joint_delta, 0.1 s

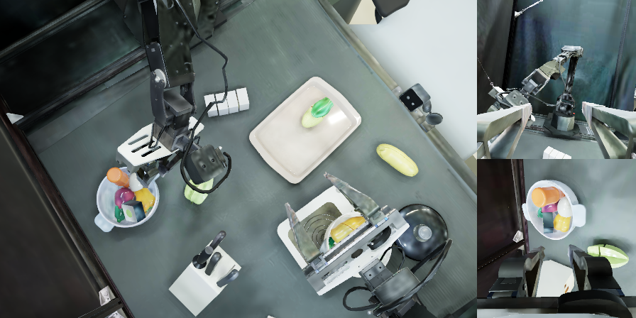R joints -24 -5 36 -39 35 -6, 226 -144 121, 52 28 -81, -82 -10 -56, 32. L joints 8 -5 56 3 -66 -11, 49 38 270, 7 -96 25, -99 -4 15, 60. Camera 161 26 758, -12 -17 -98, -82 57 0

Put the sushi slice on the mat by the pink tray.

R493507503476501516499
